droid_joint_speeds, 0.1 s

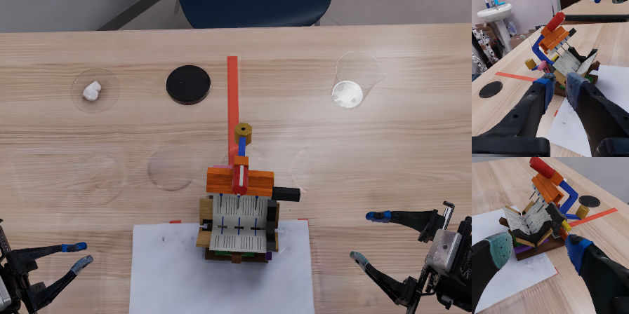R joints -14 57 -17 80 9 43 45, 234 -166 190, 48 86 -19, 88 -48 3, 49. L joints -7 -66 58 65 -13 -22 -77, 221 190 200, 42 -91 -1, -89 -41 -20, 10. Camera 125 2 814, 33 -1 -94, -3 -100 0

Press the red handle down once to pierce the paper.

[0.30, 0.28, -0.66, -0.20, 0.10, -0.31, 0.30, 0.47, 0.00, 0.00, 0.00, 0.00, 0.00, 0.00, 0.00, 0.89]
